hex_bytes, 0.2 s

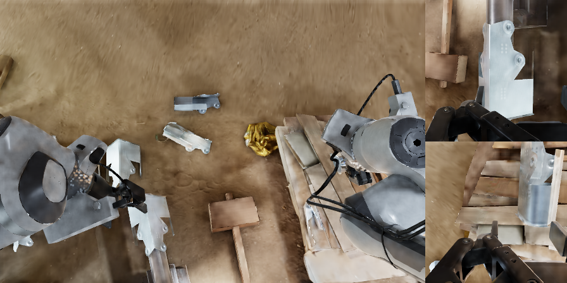R 288 789 351, 5 93 37, 24 35 -90, 61. L -181 823 212, 43 89 -15, -89 38 -26, 87. Camera 975, 0 90 43, 100 0 0

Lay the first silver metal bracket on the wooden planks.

72978980A8007F48214D77DF8647897BE8007DB001
